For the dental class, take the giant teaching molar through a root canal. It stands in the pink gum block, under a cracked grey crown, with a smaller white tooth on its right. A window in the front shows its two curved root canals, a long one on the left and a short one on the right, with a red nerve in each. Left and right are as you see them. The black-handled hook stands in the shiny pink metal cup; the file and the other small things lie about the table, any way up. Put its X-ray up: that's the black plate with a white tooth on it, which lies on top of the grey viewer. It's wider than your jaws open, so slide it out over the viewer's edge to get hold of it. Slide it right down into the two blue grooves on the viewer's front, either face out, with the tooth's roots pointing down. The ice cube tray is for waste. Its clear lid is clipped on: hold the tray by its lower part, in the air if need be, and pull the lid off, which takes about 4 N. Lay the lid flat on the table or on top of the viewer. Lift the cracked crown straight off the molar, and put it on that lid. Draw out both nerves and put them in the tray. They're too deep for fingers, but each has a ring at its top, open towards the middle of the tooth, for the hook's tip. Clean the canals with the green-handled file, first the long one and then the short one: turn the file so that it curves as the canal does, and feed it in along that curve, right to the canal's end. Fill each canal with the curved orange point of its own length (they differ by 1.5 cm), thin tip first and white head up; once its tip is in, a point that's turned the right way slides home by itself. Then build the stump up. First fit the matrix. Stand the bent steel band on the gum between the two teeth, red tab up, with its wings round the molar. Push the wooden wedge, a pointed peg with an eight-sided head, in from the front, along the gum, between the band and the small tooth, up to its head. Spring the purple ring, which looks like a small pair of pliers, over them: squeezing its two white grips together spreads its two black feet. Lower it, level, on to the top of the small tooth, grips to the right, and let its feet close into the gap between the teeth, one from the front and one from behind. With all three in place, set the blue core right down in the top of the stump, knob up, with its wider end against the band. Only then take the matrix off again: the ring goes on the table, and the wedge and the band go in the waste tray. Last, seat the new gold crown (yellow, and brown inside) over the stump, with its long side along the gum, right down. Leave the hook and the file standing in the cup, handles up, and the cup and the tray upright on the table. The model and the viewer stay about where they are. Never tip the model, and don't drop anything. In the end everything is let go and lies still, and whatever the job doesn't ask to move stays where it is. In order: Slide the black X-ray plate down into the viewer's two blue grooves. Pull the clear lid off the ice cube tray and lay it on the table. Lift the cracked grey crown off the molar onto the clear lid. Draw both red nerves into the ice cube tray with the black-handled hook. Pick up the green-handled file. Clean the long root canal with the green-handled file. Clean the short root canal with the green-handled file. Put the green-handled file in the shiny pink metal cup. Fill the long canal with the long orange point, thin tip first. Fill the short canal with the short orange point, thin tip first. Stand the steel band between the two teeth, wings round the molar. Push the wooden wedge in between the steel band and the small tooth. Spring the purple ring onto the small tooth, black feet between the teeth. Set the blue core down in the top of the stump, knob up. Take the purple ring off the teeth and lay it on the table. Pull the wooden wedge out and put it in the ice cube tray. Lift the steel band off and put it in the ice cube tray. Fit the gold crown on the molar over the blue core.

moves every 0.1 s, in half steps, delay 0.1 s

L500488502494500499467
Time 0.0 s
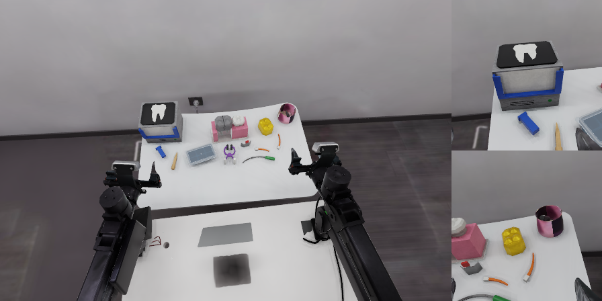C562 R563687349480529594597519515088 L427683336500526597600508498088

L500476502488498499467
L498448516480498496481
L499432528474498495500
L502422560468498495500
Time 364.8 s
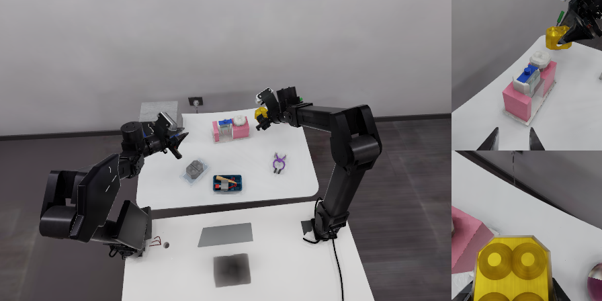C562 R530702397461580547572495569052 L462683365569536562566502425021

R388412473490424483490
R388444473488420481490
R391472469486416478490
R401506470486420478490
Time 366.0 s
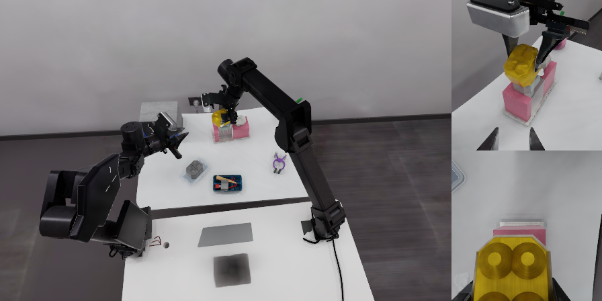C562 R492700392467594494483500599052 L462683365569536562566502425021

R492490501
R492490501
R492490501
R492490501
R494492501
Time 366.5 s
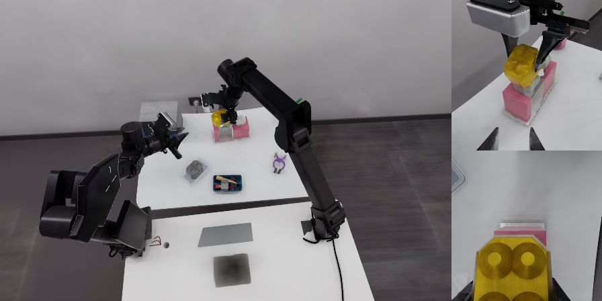C562 R492699392465594494483500598052 L462683365569536562566502425021

R496494502
R498496500
hold
hold
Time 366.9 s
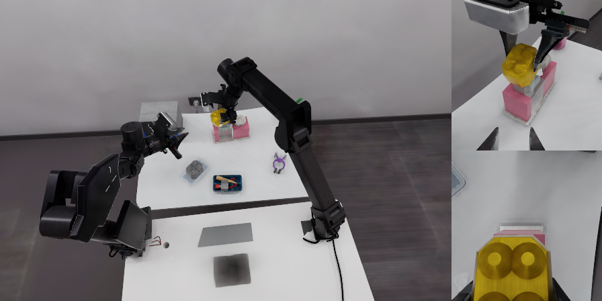C562 R491699392464593494482500598052 L462683365569536562566502425021

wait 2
R498506502
R497516506502500500490
R501520506
R506520505
R512508505
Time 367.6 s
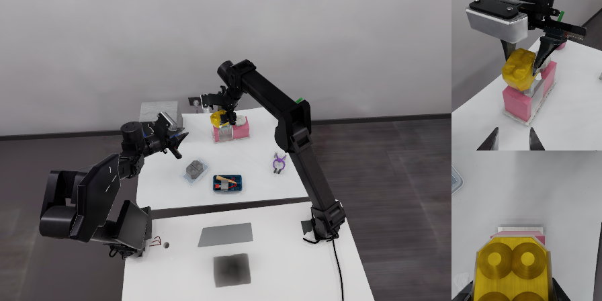C562 R491702392464593494482500598052 L462683365569536562566502425021

R514498505
R512494505
R510494505502498502490
R508498505501498510490
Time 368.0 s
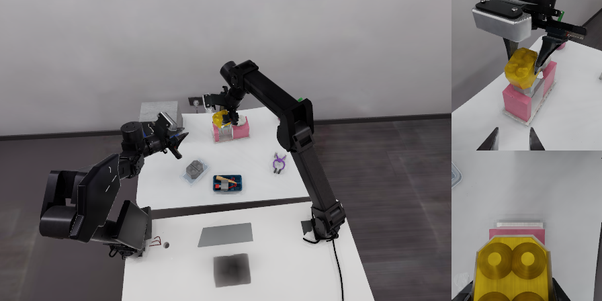C562 R493702393463593494482500598052 L462683365569536562566502425021

R505500507500498518490
R503500506500498522490
R505500507500500522490
R505500507500500522490
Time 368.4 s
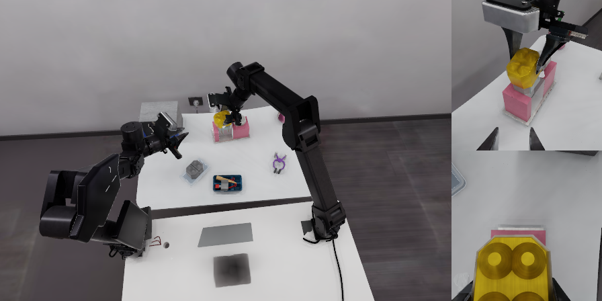C562 R494703393452587492481499598052 L462683365569536562566502425021

R505500507500500522490
R505502507498498522490
R505504507498498522490
R506506505498500522490
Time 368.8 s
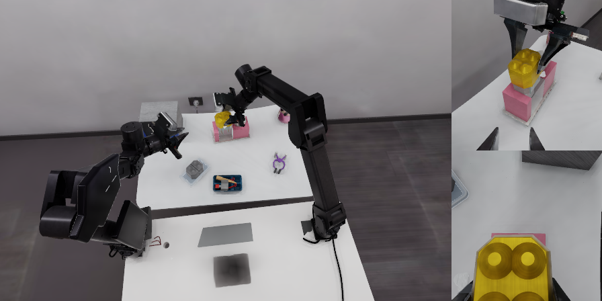C562 R494704393440579489481499598052 L462683365569536562566502425021

R506506505498500520490
R504508502499500514490
R502512500499500510490
R500512500
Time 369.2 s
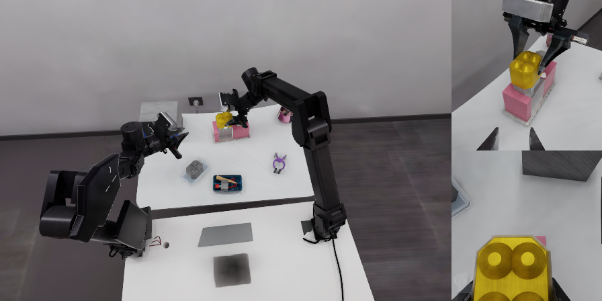C562 R495705393433573488482499598052 L462683365569536562566502425021

R498508500
R500504502
hold
hold
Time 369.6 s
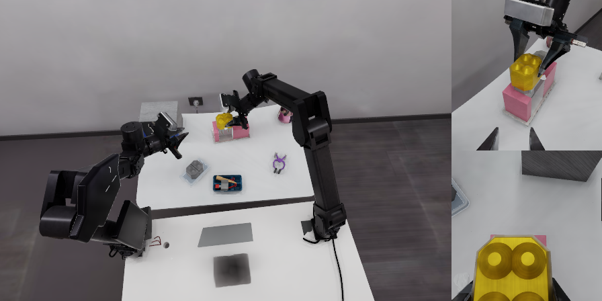C562 R495707393432572488482499598052 L462683365569536562566502425021

hold
R498512500
R498522502
R498524502
R498522502
R500516502
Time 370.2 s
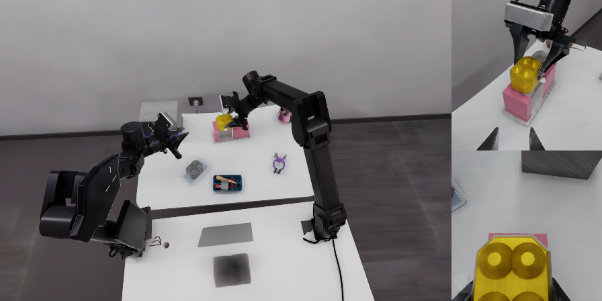C562 R495709393431572488482499598052 L462683365569536562566502425021

R500514500
R500512500
R500510500
R500508500
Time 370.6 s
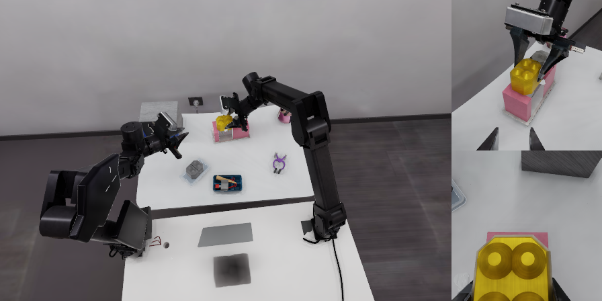C562 R495710393431572489482498598052 L462683365569536562566502425021

R500508500
R500508500
R500508500
R500506500
R500504502
hold
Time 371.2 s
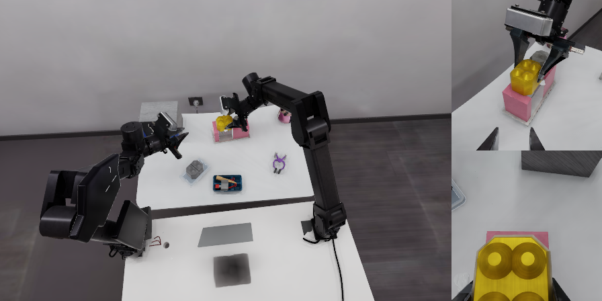C562 R495710393431572488482498598052 L462683365569536562566502425021

hold
hold
hold
R500502500500500500514
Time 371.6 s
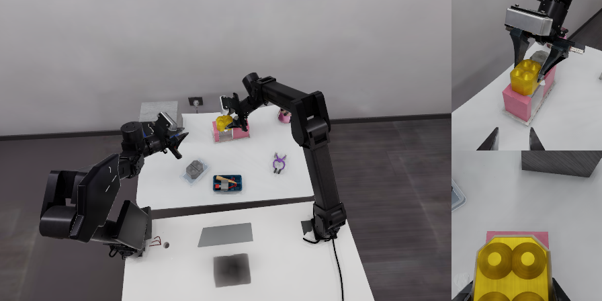C562 R495710393431572488482499598052 L462683365569536562566502425021

R500502500500500500514
R500502500500500500512
R500502496
R502500496
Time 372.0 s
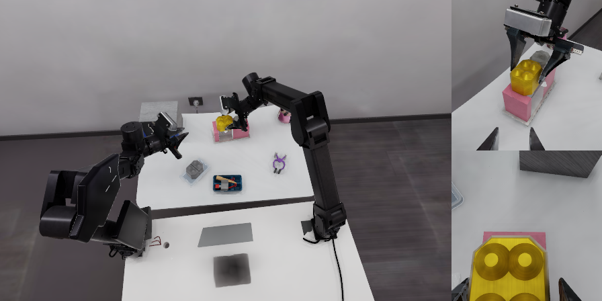C562 R494711393431571489482498598065 L462683365569536562566502425021

R502500496
hold
R504498498
R504496498
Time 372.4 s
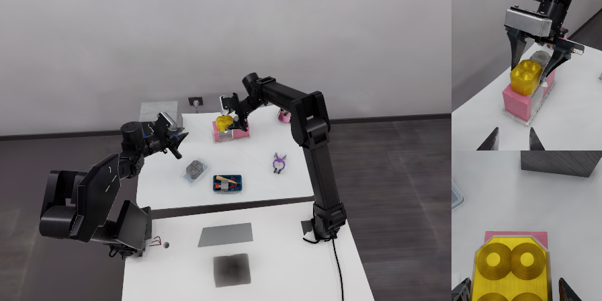C562 R495711393431571488482499598065 L462683365569536562566502425021

R514484499
R524472500498500500500
R540450502
R550432505
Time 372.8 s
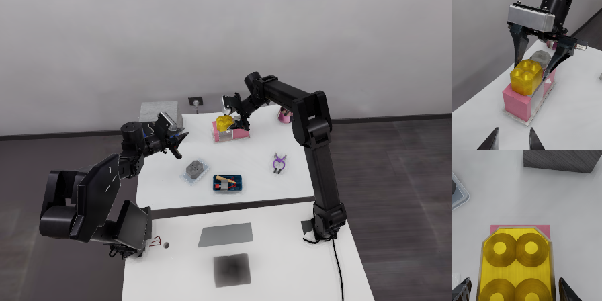C562 R499708393432572487482501598065 L462683365569536562566502425021

R548434499504498502505
R543444492506498503505
R545470456506498503500
R548488424
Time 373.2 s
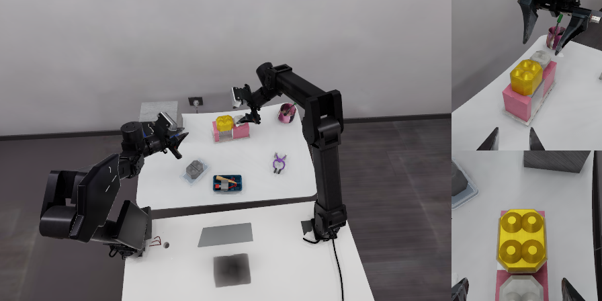C562 R508698390432572489482499598069 L462683365569536562566502425021

R549496414
R547496416
R534494437502500502500
R520494458498500502500
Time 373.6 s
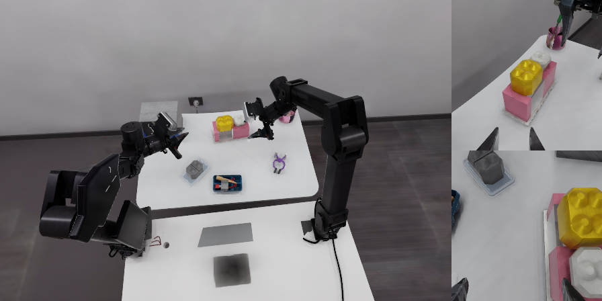C562 R518698374432573489482499598069 L462683365569536562566502425021

R508496481
R503496492
R500494498
R500494498
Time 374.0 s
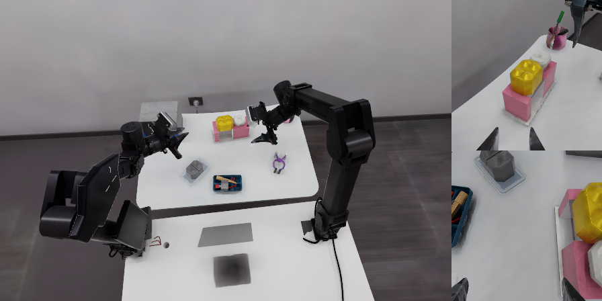C562 R519698372432572488482500598069 L462683365569536562566502425021

R500496498
hold
hold
hold
